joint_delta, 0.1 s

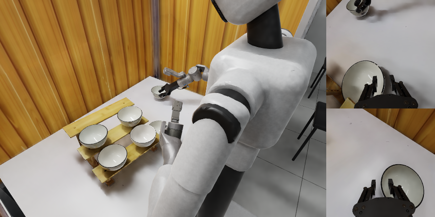R joints 11 32 -7 -70 1 9 41, 545 -293 72, 70 45 -56, 63 -75 18, 30. L joints -5 30 57 -114 -10 41 1, 311 -66 75, 48 -61 -63, -85 -49 -18, 30. Camera -71 493 734, 47 -63 -62, -80 -60 0

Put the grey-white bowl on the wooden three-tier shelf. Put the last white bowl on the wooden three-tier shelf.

R525484485556490470494501 L493486508543505475496501
